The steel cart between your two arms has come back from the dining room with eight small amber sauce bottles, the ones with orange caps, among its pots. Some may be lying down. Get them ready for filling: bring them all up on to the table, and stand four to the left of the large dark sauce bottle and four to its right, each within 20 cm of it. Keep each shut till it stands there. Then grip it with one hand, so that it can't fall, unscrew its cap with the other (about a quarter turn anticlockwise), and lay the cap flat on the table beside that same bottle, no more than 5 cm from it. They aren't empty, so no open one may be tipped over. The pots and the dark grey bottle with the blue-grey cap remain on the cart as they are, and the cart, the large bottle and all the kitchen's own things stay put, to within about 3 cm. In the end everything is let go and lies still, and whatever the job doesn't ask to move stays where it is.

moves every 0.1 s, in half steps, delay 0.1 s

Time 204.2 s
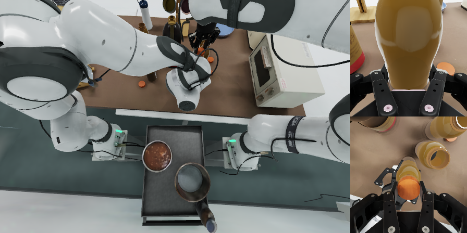C571 R530622375500600501596500529042e584537269 L532656377524542588597500474060e433547301

R501484494 L496508500
R502488496 L496508500
R500494498 L496508500
L496508500
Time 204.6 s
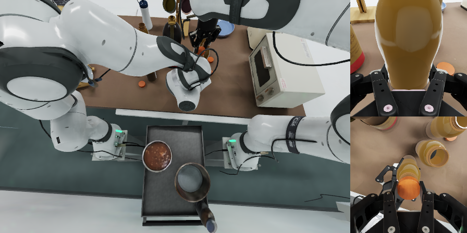C571 R530620374500600500595500531042e584537269 L532656377524542588597500474060e433547301

L496508500
L496508500
L496508500
L496508500
L496508500
L496508500
R511500493 L496508500498500500528
R523500486 L496508500498500500528
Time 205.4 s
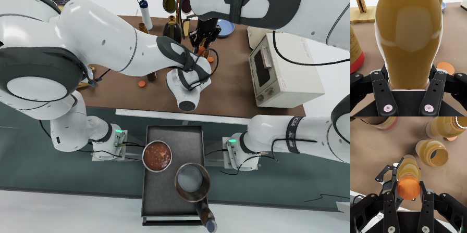C571 R530620374500600499595500531042e584537269 L532656377524542588597500474060e434547301

R553498464502500500490 L493508487498500500528
R581498444504502502490 L487502475500500500519
R595506428506502503490 L478484440498498498507
R598510420511504505490 L464470407496498498500
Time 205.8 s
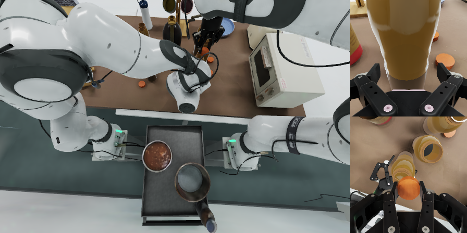C571 R537620371499600497595502532042e585537265 L532661373524545586596501473088e435547300

R579538428512504503490 L446448381490498499500
R558564440513504505490 L428424369484498502500
R536608460513504505490 L411392392480500504500
R524642475513504507490 L398368424479500506500
